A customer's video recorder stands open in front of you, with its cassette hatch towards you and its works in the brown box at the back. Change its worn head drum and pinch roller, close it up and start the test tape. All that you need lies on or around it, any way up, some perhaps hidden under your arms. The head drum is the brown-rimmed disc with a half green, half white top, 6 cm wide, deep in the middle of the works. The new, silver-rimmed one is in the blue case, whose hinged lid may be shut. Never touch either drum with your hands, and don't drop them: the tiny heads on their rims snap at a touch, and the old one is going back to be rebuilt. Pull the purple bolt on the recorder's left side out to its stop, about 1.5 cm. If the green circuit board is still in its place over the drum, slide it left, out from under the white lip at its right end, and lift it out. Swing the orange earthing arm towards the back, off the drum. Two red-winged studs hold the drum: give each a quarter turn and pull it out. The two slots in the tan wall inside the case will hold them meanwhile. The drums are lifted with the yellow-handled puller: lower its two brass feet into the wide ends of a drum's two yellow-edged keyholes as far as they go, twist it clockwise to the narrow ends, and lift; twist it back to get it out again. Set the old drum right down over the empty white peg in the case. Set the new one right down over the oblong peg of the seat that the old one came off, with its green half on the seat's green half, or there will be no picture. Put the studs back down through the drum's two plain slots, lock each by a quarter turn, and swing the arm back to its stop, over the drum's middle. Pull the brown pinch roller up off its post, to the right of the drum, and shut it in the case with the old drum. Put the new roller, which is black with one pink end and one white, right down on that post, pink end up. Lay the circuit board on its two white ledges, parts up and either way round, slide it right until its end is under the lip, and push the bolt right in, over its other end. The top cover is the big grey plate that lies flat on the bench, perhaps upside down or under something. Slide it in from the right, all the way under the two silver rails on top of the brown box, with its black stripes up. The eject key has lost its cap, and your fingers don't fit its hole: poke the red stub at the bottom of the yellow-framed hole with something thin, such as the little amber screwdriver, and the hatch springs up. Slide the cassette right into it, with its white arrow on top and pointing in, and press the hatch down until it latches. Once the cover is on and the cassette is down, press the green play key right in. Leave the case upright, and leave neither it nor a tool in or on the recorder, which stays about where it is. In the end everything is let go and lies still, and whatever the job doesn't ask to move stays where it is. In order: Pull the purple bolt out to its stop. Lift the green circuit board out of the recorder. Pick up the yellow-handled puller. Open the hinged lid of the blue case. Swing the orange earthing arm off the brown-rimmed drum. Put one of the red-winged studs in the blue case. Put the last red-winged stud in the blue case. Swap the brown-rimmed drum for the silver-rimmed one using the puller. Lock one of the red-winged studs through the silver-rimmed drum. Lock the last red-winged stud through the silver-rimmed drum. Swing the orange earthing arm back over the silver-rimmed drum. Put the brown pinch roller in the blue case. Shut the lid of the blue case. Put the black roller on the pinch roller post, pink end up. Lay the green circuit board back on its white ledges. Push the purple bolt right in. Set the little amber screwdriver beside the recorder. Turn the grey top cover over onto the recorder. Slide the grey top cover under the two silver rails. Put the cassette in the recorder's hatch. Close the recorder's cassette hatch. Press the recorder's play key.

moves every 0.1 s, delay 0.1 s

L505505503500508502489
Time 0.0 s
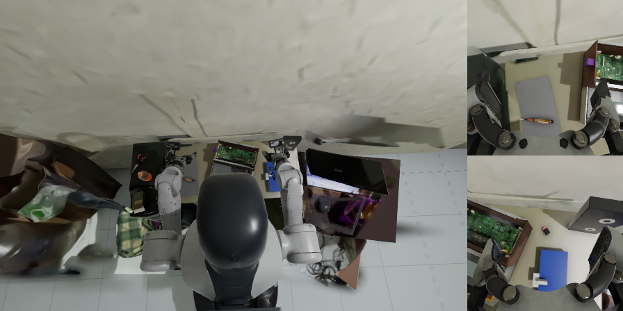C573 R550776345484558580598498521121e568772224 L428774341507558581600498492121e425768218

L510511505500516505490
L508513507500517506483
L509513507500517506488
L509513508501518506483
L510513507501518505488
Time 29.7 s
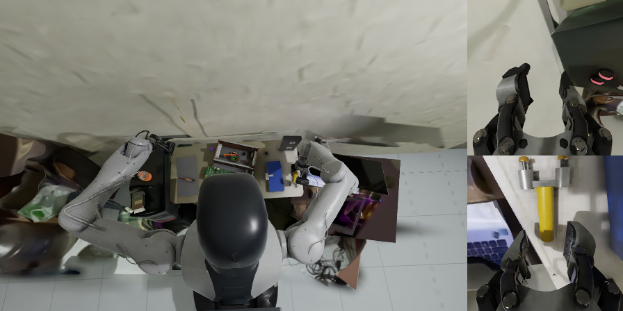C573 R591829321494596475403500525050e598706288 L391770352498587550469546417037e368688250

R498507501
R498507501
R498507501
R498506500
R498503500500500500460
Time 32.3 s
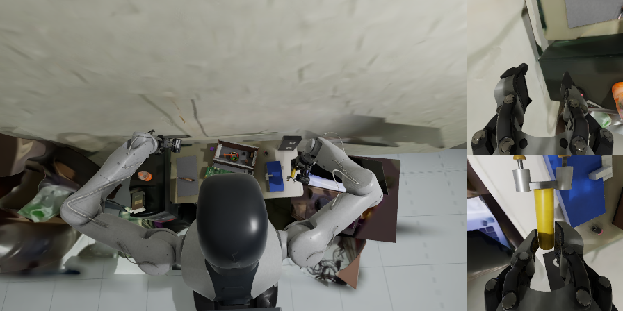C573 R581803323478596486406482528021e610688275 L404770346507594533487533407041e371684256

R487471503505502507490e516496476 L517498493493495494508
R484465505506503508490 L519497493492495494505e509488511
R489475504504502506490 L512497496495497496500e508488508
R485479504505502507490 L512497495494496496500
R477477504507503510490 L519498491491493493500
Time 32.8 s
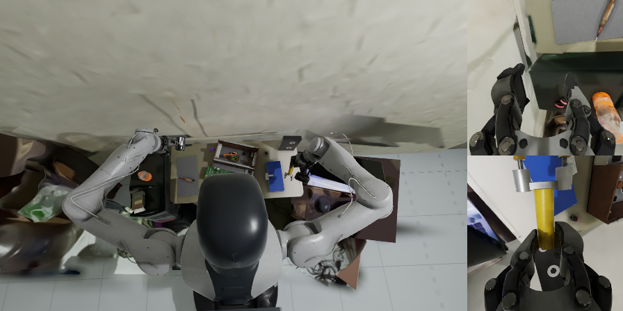C573 R575790324467594494409470529021e616686265 L412769342515596522497523403048e374680260

R475475504508504511490 L519498492492494494500
R472481504508504512490 L520498491491494493508
R467486505509504514490 L525497488489492491508
R476492503507503510490 L517498493493495494505
R475497501507503510490e507515488 L517498493493495495505
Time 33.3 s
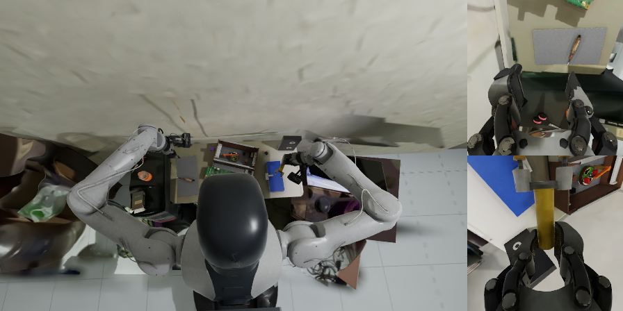C573 R561781327450586510419449529021e621690256 L424768337527596508512505401056e378677264

R467499503509504514490 L524498488489492492500e510493510
R475500499505503511490 L518499492492495494500
R477503499505503509490 L516499493492495494505
R468502503509504513490 L523498489489492492500
R476504498505502510490 L517500491492495495500
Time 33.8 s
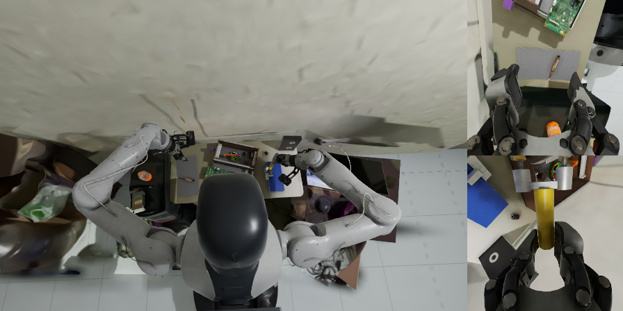C573 R547780329435571526433430524021e623696253 L435766332540592496522486404062e382675268

R478503496504503510490 L518500491492494494500
R471498501509505513490 L526498487488491490500
R469498496509504515490 L530499485486491490505e501510506
R471497494509503515490 L529500486487491490505e499514506
R474495493509504515490e498513507 L532498486487491488505
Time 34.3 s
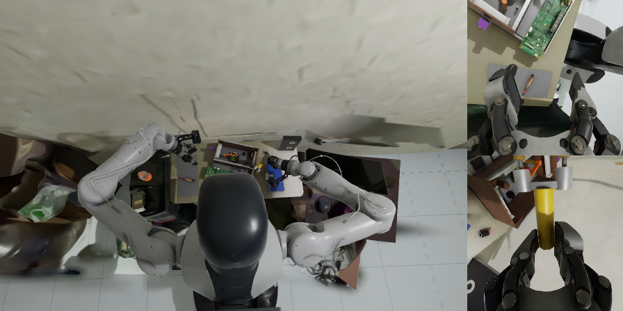C573 R534778330423549541454413516021e623700255 L449765326555582486532463413067e384677271

R475494492509504515490e496514509 L531498485486491489500
R478493491509504516490 L531499484486492489500
R479493490509504515490 L531500483486492489500e496519502
R482493488509504515490 L531500483486491490505e494522500
R484492486509503515490 L533497483487491488505
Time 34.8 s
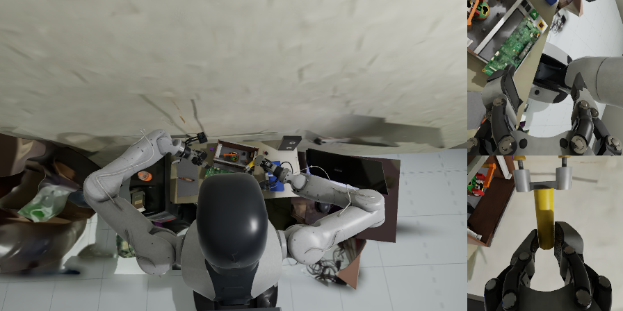C573 R523772327418515555482402500021e620707261 L465763319573565479536437431071e384683273

R488493484509503515490 L533496484487492488500
R490492484509504515490 L532497484486491489500
R492494484508504514490e494530499 L529498485487492490500
R494495486507503512490e496529494 L524498486489494491500e497517500
R498496489505503509490 L520499489492495493500e497516499
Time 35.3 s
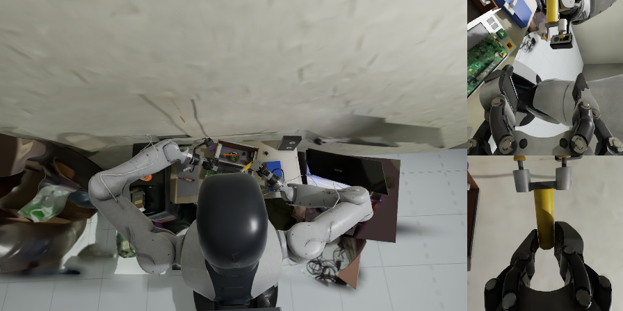C573 R518765321423482561507402481021e616717265 L481761312588544479531417453074e383689274

R498499493502501505490 L512499493495497496500
R494499494502501505490 L509499494496498497500
R492497494503501505490 L510498495496497496500
R491498493502500505490e497517494 L511499494496497496500
R494498495502501504490e498516491 L509499495496498497500
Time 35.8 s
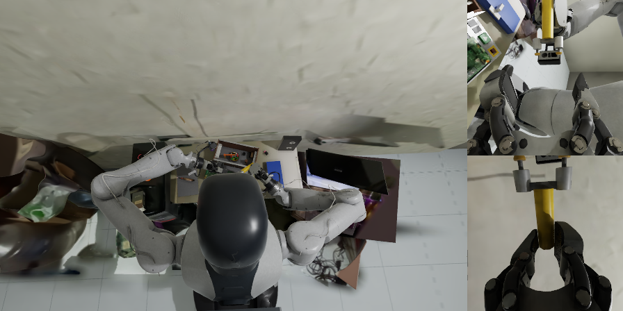C573 R516763317427471562517405475021e614725264 L487761309592535482527411463074e383694274

R496499495502501503490 L508499496497499497500
R495500495502501503490 L507499496497499497500
R494498496502501503490 L507499495497498498500
R494498496501500503490 L507499496497498498500
R496499497e499510491 L505499496498499498500
